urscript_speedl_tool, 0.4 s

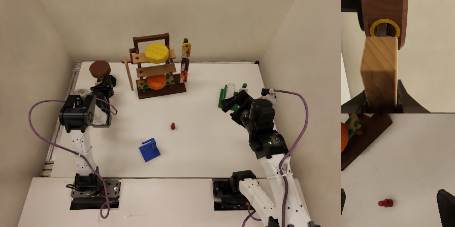R 248 685 431, -6 43 90, 77 59 -23, 82. L -320 845 698, -24 -1 97, -1 -100 -1, 15. Camera 964, 1 86 50, 100 -1 0

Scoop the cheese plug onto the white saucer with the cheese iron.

speedl(in_tool([0.000, 0.000, 0.000, 0.00, 0.00, 0.00]), a=5) # right
rq_move(0) # right
speedl(in_tool([0.002, -0.007, -0.017, 0.01, 0.01, 0.01]), a=5) # left
rq_move(255) # left
